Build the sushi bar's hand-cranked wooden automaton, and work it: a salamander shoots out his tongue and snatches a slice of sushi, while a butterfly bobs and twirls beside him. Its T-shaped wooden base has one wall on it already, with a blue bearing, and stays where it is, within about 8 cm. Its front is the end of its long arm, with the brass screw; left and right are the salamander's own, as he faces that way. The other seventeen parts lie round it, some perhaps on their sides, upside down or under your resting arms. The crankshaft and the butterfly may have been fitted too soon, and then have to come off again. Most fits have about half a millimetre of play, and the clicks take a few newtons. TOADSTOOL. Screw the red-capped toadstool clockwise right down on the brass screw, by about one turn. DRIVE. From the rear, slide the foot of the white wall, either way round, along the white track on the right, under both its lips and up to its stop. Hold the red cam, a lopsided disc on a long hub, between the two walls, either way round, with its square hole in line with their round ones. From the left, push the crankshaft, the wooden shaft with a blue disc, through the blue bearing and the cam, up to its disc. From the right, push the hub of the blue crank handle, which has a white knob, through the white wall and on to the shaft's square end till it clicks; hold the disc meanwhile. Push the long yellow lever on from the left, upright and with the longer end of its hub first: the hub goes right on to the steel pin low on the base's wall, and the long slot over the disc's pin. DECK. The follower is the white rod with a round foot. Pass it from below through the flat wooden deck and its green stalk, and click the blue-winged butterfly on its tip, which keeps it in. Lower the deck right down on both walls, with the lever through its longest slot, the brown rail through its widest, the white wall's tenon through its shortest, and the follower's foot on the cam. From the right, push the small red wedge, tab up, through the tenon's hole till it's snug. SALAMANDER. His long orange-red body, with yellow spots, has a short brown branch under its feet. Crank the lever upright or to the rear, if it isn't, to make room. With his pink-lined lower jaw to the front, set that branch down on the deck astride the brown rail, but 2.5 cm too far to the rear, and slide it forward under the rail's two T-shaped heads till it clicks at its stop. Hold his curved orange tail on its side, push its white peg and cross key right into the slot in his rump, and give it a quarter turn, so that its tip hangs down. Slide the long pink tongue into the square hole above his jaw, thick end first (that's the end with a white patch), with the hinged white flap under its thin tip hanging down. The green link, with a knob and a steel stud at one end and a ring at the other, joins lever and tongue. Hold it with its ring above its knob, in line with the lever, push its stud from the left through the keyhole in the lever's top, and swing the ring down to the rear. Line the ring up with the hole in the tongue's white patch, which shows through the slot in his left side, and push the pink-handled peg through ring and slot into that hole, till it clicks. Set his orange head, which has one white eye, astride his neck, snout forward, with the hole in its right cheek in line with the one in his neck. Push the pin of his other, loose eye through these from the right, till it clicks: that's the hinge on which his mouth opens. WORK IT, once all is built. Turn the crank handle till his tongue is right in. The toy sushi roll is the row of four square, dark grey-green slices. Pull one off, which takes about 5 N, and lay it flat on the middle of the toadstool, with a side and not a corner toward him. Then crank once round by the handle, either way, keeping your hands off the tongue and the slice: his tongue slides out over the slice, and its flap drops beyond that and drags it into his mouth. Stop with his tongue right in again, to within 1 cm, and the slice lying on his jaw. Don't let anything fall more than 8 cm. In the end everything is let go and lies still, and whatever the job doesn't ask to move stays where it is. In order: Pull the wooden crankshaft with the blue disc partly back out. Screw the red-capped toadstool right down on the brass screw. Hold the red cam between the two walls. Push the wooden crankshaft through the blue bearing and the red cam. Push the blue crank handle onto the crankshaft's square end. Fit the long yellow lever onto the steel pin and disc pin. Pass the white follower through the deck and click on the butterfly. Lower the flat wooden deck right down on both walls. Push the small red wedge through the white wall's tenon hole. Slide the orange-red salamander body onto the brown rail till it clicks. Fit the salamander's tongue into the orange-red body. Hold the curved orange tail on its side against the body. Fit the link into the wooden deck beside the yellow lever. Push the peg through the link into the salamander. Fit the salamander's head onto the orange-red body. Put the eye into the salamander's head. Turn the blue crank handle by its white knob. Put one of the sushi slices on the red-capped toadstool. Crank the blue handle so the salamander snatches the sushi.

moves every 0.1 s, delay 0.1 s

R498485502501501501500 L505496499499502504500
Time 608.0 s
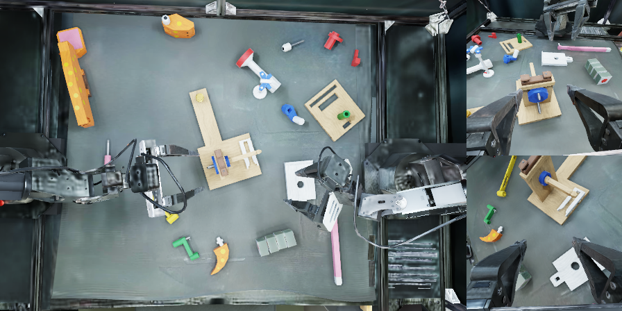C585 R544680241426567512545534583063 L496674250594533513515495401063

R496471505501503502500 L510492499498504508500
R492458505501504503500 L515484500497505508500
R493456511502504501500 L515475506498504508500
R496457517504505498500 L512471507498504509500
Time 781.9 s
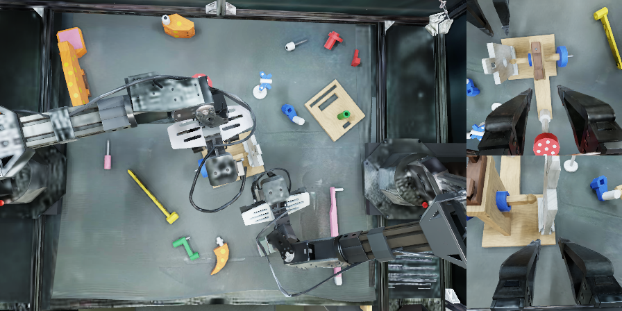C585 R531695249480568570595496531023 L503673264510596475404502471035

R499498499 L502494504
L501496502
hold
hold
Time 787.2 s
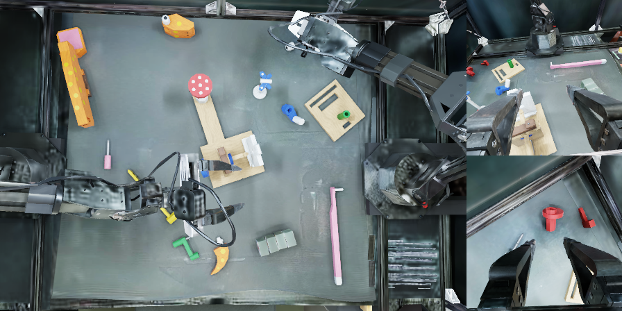C585 R571694331540586532583481447038 L516661243596527512511504401062

R505508499 L477515501493488488500
R505509499 L471517502494489487500
R505509499 L467517504494489486500
R504506500 L462520504497491487500
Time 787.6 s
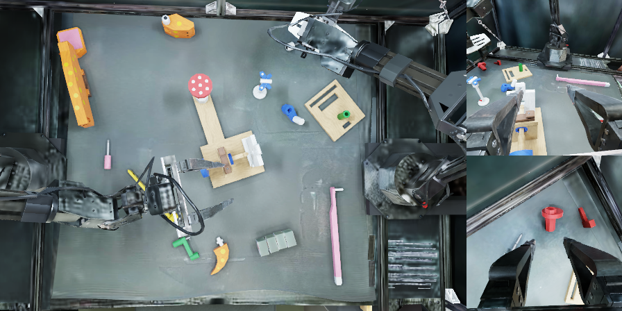C585 R571695331541586531583480447038 L507661245596509526527488404062

R503503500 L459521504499492488500
R502501500 L465521502501495492500
L471532500504498499500
L474542498506500506500
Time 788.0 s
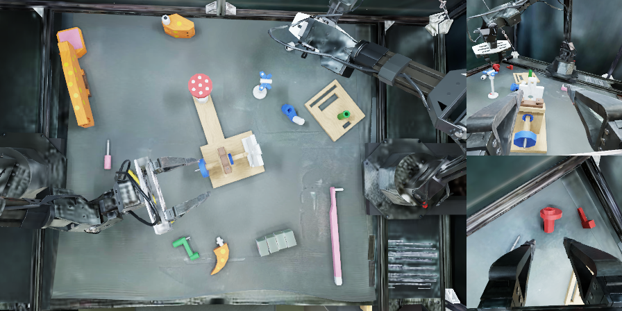C585 R572696331541586531582480447038 L496664248594496535534480408062

L474549497508501509500
L481538496507502508500
L484539497507502510500
L485542499508502513500
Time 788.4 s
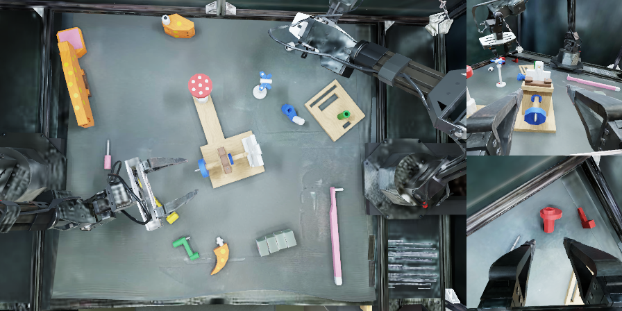C585 R572696331541586531582480447038 L491674248593499536535486408062

L485545498508503514500
L486539498507503513500
L488533497506503511500
L492529498506503509500
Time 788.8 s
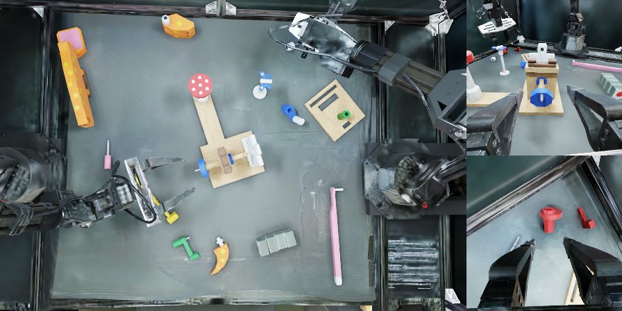C585 R572696331541586531582480447038 L489683248593507535536493407062

L494527499505503509500
L495524501505503508500
L496522502505502507500
L496521504505501507500
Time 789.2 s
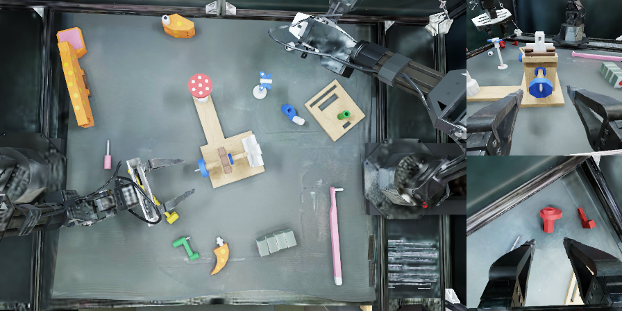C585 R572696331541586531582480447038 L489688248594511534534497406062

L497519504504501507500
L498518503504502506500
L497516502504501505500
L497514501504501504500
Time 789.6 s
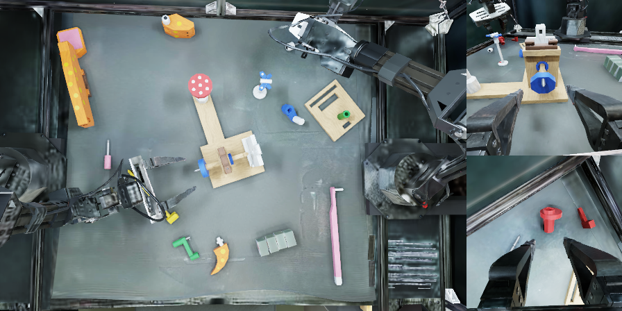C585 R572696331541586531582480447038 L489690249593514534534499406062

L496512500503501504500
L495511500503501504500
L495510500503501504500
L496510500503501504500
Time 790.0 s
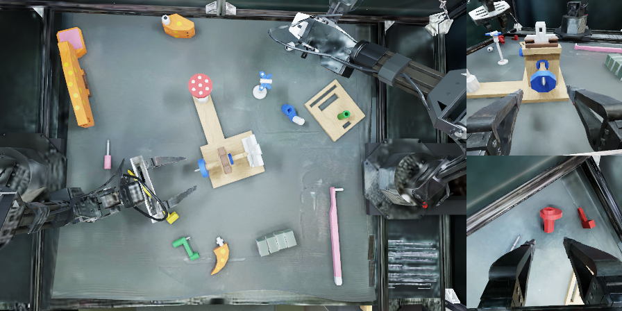C585 R572696331541586531582480447038 L489691249593514534534500406062

L496509500503501503500
L496506500502501502500
L497503500
L498502500
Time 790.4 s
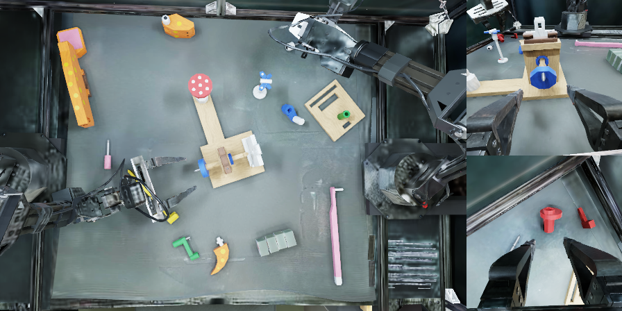C585 R572696331541586531582480447038 L489693249593515533533502406062

L497502501
L498501500
hold
hold
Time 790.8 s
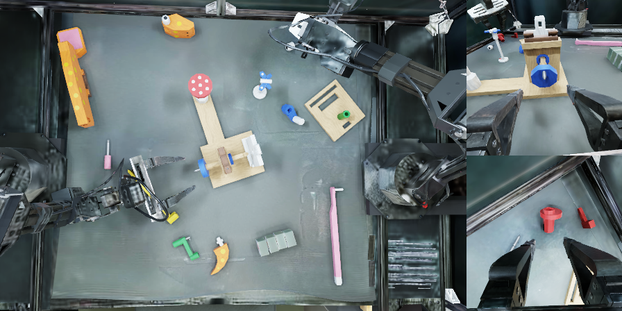C585 R572696331541586531582480447038 L488693249593515533533503406062

hold
R507510503503497505500
R513520506506494510500
R515524509506494510500
R514522511505496507500
R510518509503498504500
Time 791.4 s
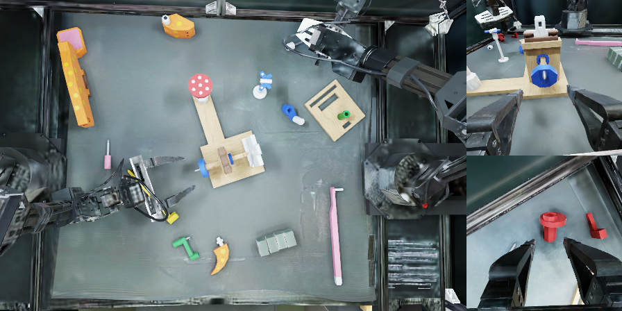C585 R577704334531588537586491451038 L488693249593515533533503406062

R507515507
R504511503500499500462
R503507500500499499462
R501503498500500500477
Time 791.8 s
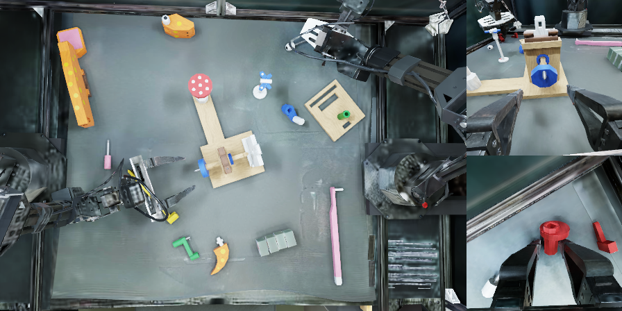C585 R578707336529587539587493451018 L488693249593515533533503406062

R501502498499500500483
R501503498499500500483
R501503498499500500483
R501491498
R502480498
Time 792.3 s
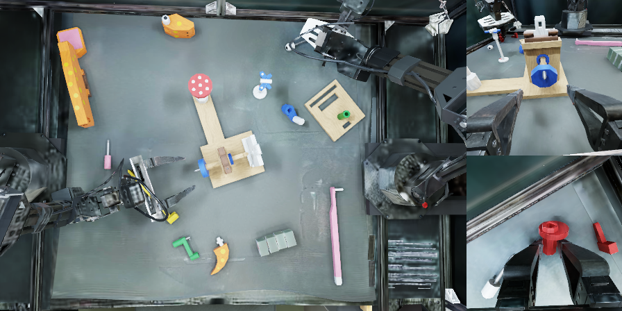C585 R578707336529587539587493452018 L488693249593515533533503406062

R501470498
R499462502
R497470504
R496481504
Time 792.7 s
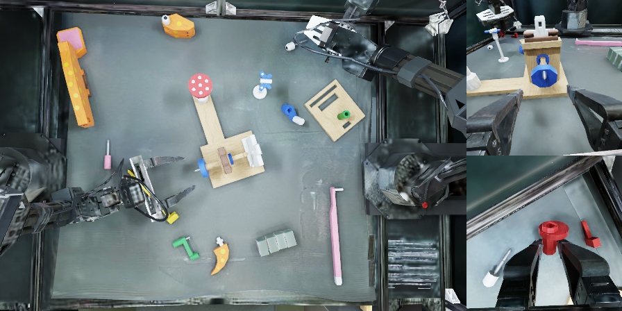C585 R579700334530588537587490451018 L488693249593515533533503406062

R496488504
R496489505
R496490506
R496490506503499501490
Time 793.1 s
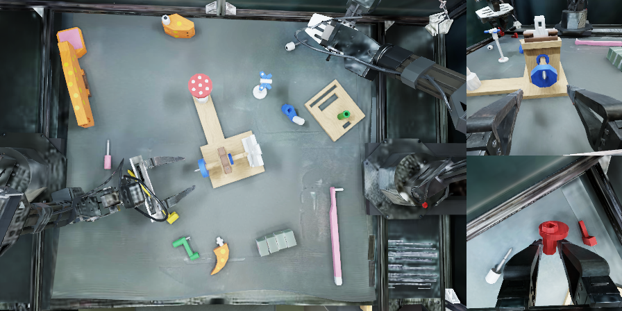C585 R579699334530588537587491451018 L488693249593515533533503406062

R498492504
R499495502
R498497501
R499499501
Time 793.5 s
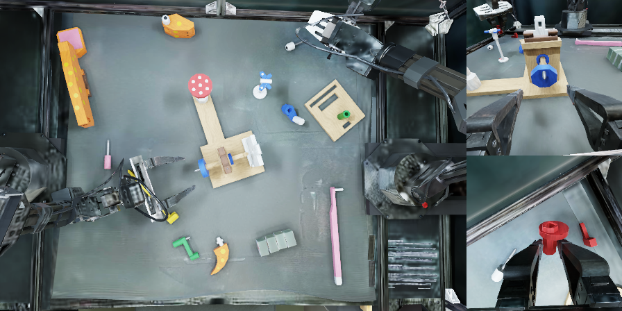C585 R579697335529587539587492451018 L488693249593515533533503406062

hold
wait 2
R488491497501503502490 L504500502
R476482494503505505490 L508501503
R466476491504506507490 L512502504500500499500
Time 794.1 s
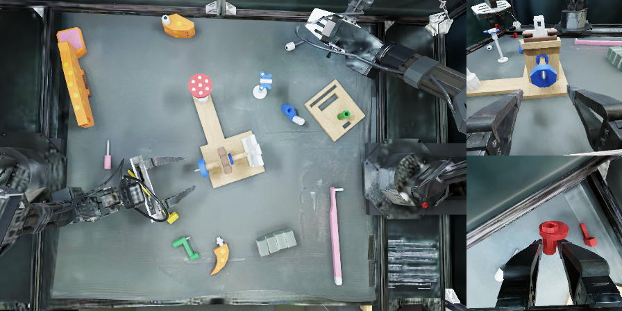C585 R576694335529587539585495448018 L489694249593516532532504405062

R474483492503504505490 L511500506
R475484491502505505490 L512499506
R473482488502506506490 L513499506
R468477485503506508490 L514500506
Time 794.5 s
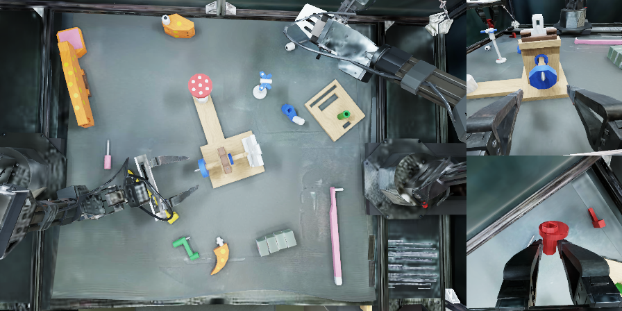C585 R567688332526588540582502442018 L491694250593515532532504405062

R475484488502504506490 L511499506
R476485486501504506490 L510499505
R474483483501505506490 L511499505
R469479479501506507490 L512499506
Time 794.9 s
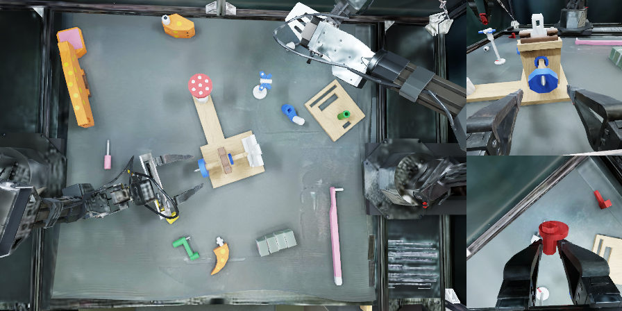C585 R559681328522588541577510437018 L494695250593516532532504405062

R476485484501503505490 L509499505
R478487482500503506490 L507498504499499499460
R476485480500505507490 L505498504499499499460
R472481475500506508490 L505497504499499499460
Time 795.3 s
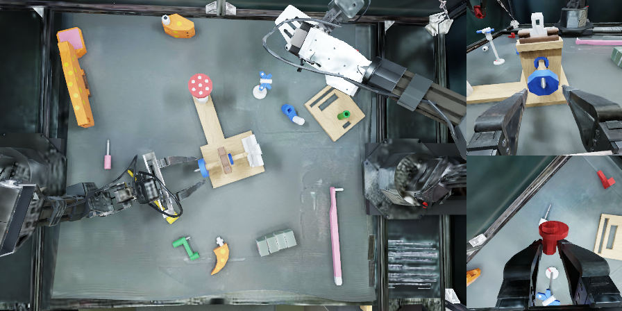C585 R550676322518590541573516433018 L495695251593516532532504405040

R478486480500503506490 L505497504499499499460
R479488478499503506490 L505497503499499499461
R477487475499504507490 L505497503499499499461
R474485470499505508490 L505497504
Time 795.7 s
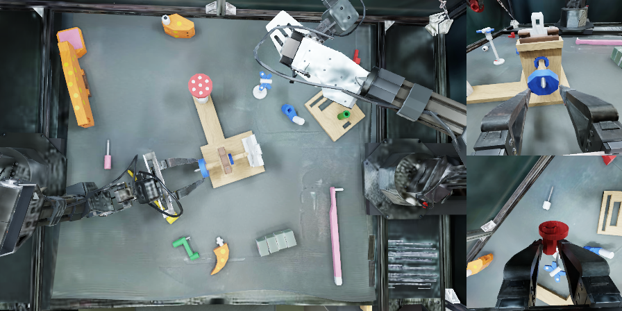C585 R543670314513591540567521429018 L495695251593516532532504405040

R480489477499503505490 L505496504
R481490476498503505490 L505497504
R480491472498504506490 L505496503
R476490465498505508490 L504497503
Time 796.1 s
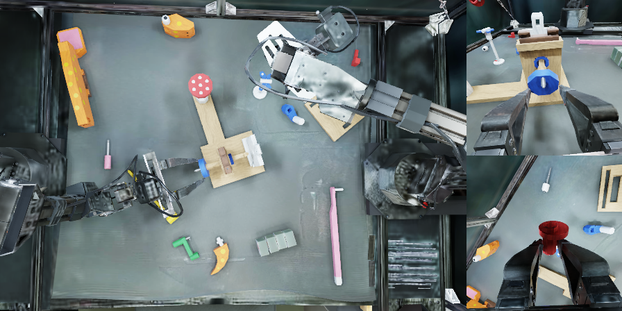C585 R536666306509592538561525425018 L495695251593516532532504405040

R481493473498503506490 L504497503
R483495473497503505490 L505496503
R483497470497504506490 L504497503
R479497462497505507490 L505497503
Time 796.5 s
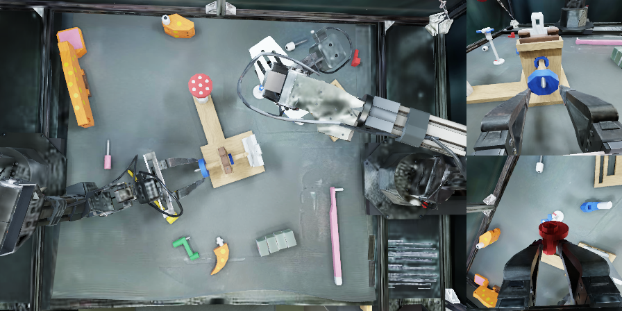C585 R530664296504594535554528421018 L495695251593516532532504405040

R483498470498502505490 L504497503
R485502470497503504490 L504497503
R486506468496505505490 L504497503
R483508462496505506490 L504497503
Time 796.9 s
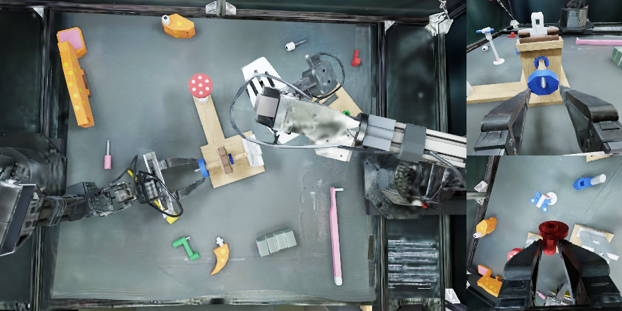C585 R525664286499595532547529417018 L495695251593516532532504405040

R487508470497503504490 L504497504
R489511469496503503490 L504497503
R490515466495505502490 L504497503
R489518460495505503490 L504497503
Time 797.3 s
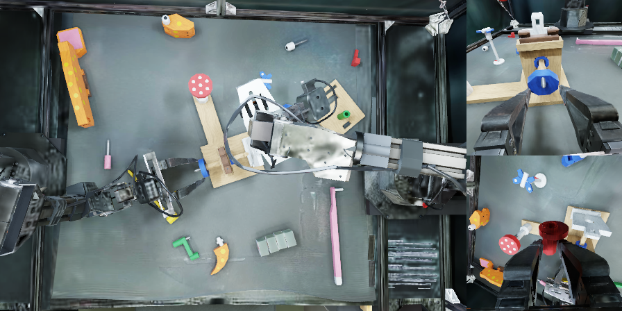C585 R520664275494595529540529413018 L495695251593516532532504405040

R492517469496502501490 L504497503
R495523472497502499490 L504497503
R497527476497503499490 L505496503
R498528476497503499490 L504497503
